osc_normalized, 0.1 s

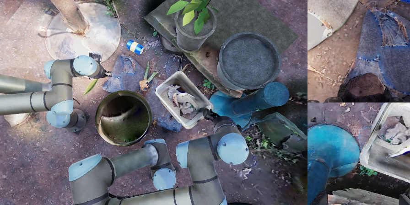R 372 -386 412, 47 2 -88, -2 100 1, 88. L 317 234 244, 19 18 -97, 35 -93 -10, 42. Camera 152 -204 1180, 17 12 -98, 49 -87 -2

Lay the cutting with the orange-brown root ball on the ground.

[0.000, 0.000, 0.000, 0.000, 0.000, 0.000, -1.00, 0.036, 0.002, -0.132, 0.000, 0.000, 0.000, 0.94]
